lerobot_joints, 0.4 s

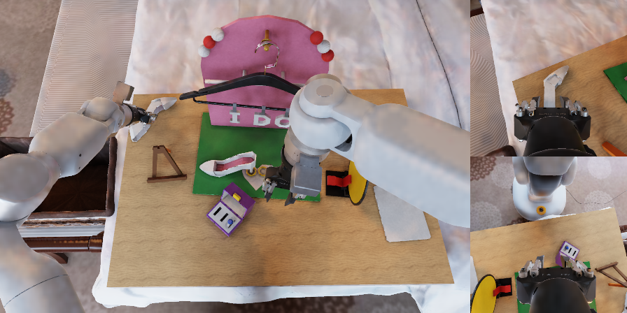R joints 72 67 -93 96 40 33 -72, 384 -18 376, -16 12 -98, 5 99 11, 39. L joints -37 -49 115 -55 -112 18 10, 718 423 111, 55 -8 -83, -26 -96 -8, 48. Camera 167 26 1077, 40 8 -91, 14 -99 -2
{"right_j1.pos": 72.1, "right_j2.pos": 67.2, "right_j3.pos": -92.6, "right_j4.pos": 95.8, "right_j5.pos": 40.0, "right_j6.pos": 33.3, "right_j7.pos": -72.1, "right_grip.pos": 39, "left_j1.pos": -37.0, "left_j2.pos": -48.9, "left_j3.pos": 115.1, "left_j4.pos": -55.1, "left_j5.pos": -111.8, "left_j6.pos": 18.1, "left_j7.pos": 10.1, "left_grip.pos": 47}

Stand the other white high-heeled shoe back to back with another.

{"right_j1.pos": 72.1, "right_j2.pos": 67.2, "right_j3.pos": -92.6, "right_j4.pos": 95.8, "right_j5.pos": 40.0, "right_j6.pos": 33.3, "right_j7.pos": -72.1, "right_grip.pos": 40, "left_j1.pos": -34.5, "left_j2.pos": -50.5, "left_j3.pos": 114.6, "left_j4.pos": -51.9, "left_j5.pos": -112.7, "left_j6.pos": 17.9, "left_j7.pos": 10.8, "left_grip.pos": 46}
